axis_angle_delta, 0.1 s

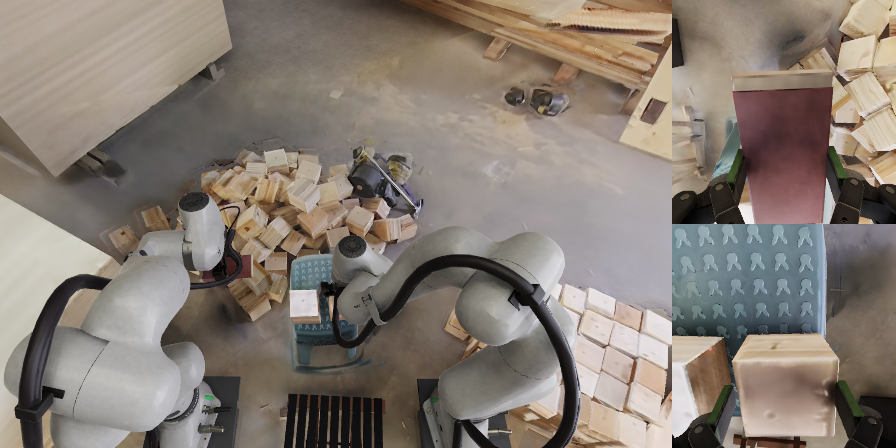R 307 -57 65, 2 4 -100, 10 -99 -4, 90. L 356 298 163, 0 0 -100, 99 11 0, 71. Camera -180 -15 1244, 54 -1 -84, 0 -100 2

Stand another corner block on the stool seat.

right position: 0.8 -3.5 3.0; rotation: 0.30 -0.12 0.95 3.2; gripper: 9.1
left position: 0.0 0.0 0.0; gripper: 3.1
